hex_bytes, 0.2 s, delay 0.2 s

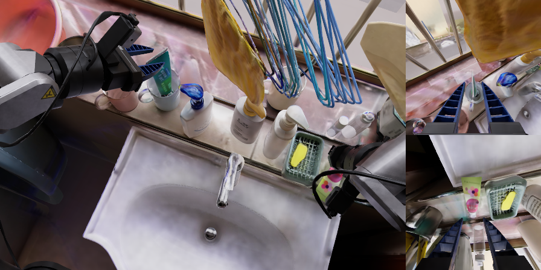R 338 783 200, 15 96 23, -84 -1 55, 48. L -108 641 401, 65 57 49, 60 1 -80, 39. Camera 859, 0 94 33, 100 0 0

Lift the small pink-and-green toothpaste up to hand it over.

80080080080080080087E8267FF7D68008008009C3
